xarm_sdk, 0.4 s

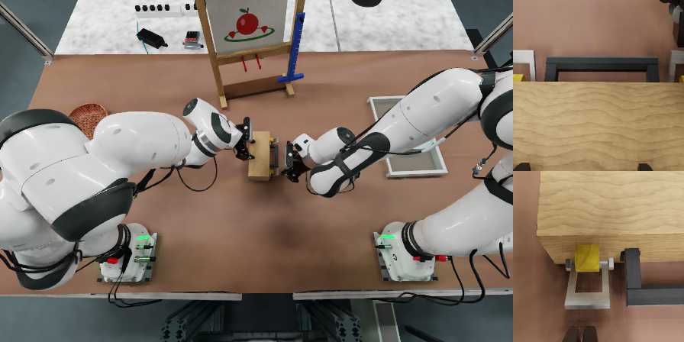R 276 -93 34, 1 44 -90, 100 -3 0, 5. L 372 46 67, 0 -53 -85, -100 2 -1, 71. Camera -58 18 928, 36 1 -93, 0 -100 -1
right.set_servo_cartesian([275.8, -92.6, 34.5, 179.9, -25.9, 88.3])
right.set_gripper_position(52)
left.set_servo_cartesian([372.4, 45.5, 67.4, -179.3, -31.8, -91.6])
left.set_gripper_position(675)

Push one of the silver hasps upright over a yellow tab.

right.set_servo_cartesian([280.9, -69.9, 43.1, 180.1, -25.8, 87.9])
right.set_gripper_position(56)
left.set_servo_cartesian([369.1, 38.3, 60.4, -180.0, -32.1, -91.9])
left.set_gripper_position(670)
